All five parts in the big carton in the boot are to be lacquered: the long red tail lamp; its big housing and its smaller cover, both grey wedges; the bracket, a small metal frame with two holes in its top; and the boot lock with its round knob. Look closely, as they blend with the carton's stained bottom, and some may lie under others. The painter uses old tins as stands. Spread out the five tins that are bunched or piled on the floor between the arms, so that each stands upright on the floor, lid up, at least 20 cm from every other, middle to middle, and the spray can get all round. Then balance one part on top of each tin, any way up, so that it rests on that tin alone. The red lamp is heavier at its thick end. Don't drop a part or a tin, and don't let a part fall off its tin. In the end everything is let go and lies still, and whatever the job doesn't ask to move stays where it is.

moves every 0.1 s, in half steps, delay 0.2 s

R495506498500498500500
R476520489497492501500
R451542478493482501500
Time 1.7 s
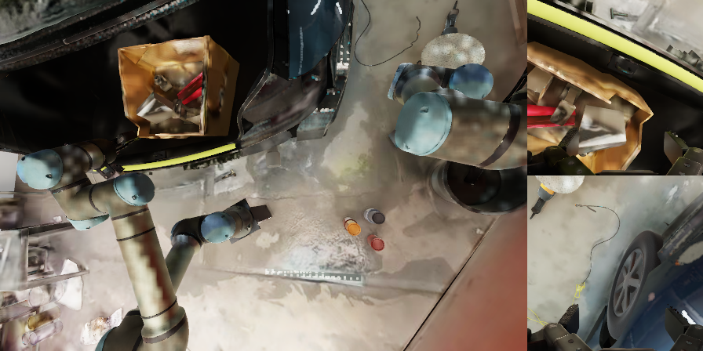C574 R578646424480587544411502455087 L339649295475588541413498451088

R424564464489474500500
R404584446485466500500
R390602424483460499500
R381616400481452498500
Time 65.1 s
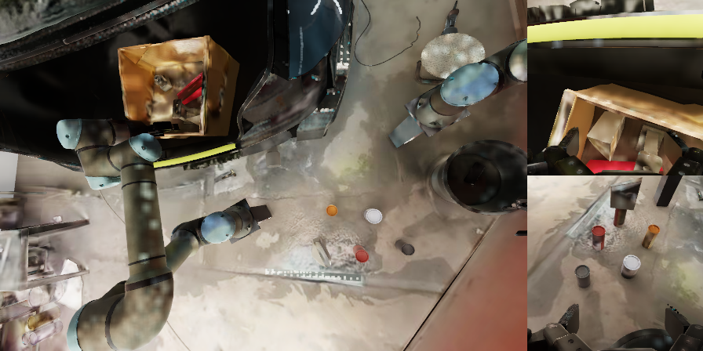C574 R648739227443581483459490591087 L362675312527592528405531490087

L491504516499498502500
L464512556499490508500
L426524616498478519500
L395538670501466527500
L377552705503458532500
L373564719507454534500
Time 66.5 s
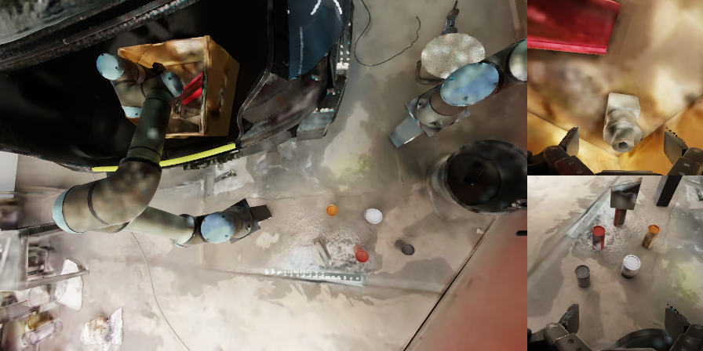C574 R648739227443581483459490591087 L323697380476590537417501444087

hold
hold
L494508504501506498484
L489514506501512498484
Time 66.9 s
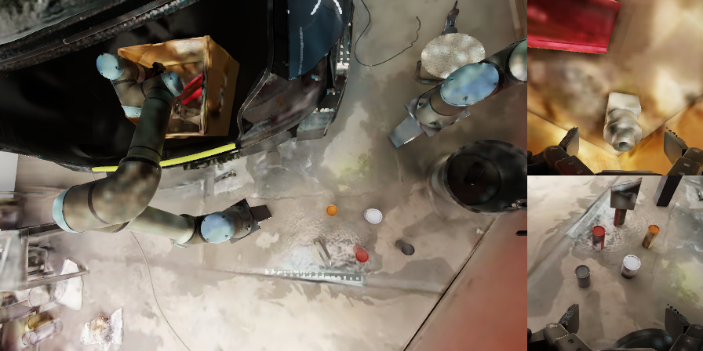C574 R648739227443581483459490591087 L323697380476590537417501444087

L486522507501510498484
L490524508
L493526510
L494524508
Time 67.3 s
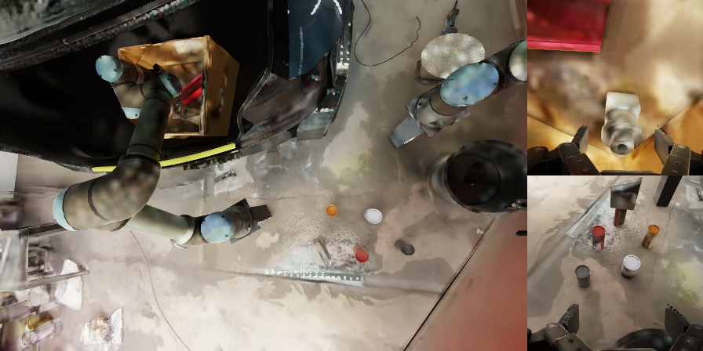C574 R648739227443581483459490591087 L322700381479590538415502448071

L496516505
L496514505
L495516506
L495518506
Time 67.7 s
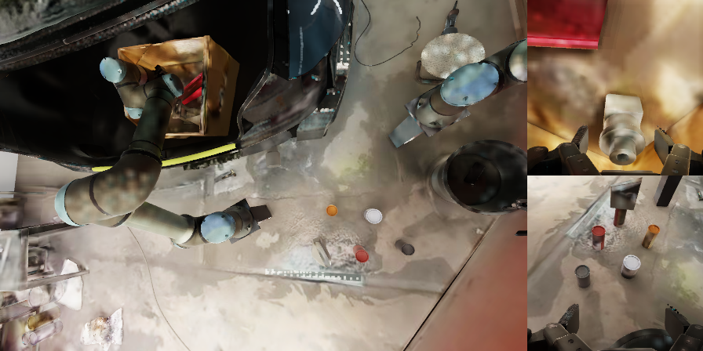C574 R648739227443581483459490591087 L321703383479590539415502448071

L495514506
L496512505
L497508503
L497504501
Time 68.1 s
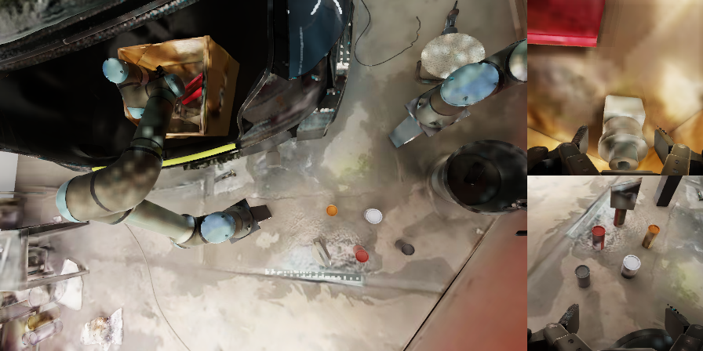C574 R648739227443581483459490591087 L320706384479590538415502448071

L499500502500500500460
L499500502500500500460
L500498500500500500460
L501500498500500500460
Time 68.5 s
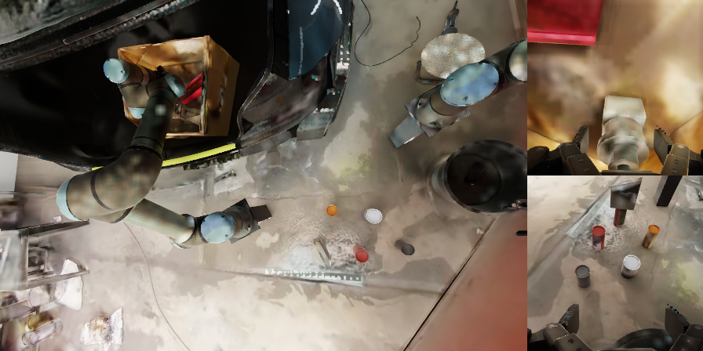C574 R648739227443581483459490591087 L320707384479590538415502448063

L501498498500500500460
L501496498500500500460
L501486498500500500460
L500476500
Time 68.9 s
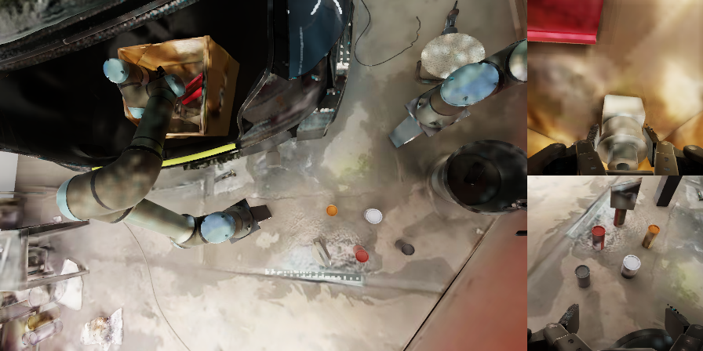C574 R648739227443581483459490591087 L320707384479590539415502448049

L499466502
L499464502
L499476502
L499486502
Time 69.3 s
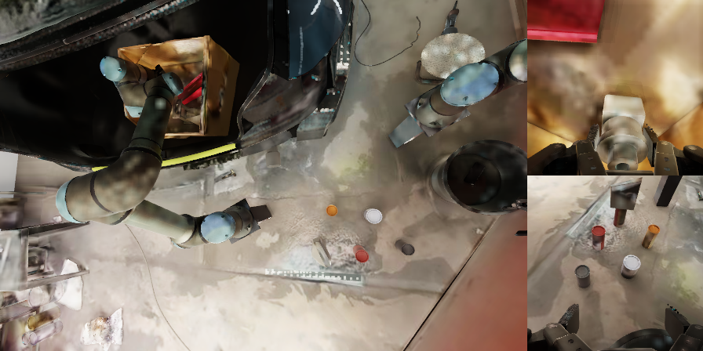C574 R648739227443581483459490591087 L320704384479590538415502448049

L500494500
L500494500
L500494500
hold
